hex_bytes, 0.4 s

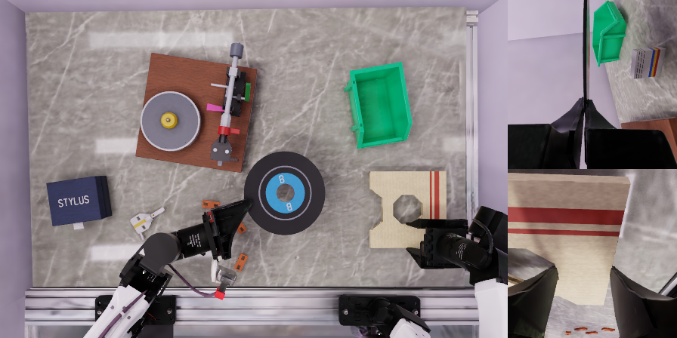R 379 809 -165, 2 100 1, 0 1 -100, 57. L -22 688 -81, 95 18 25, -17 98 -5, 3. Camera 856, -1 100 0, 100 1 0

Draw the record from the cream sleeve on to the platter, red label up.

7FB806886800800800D06800800800800800800FFF
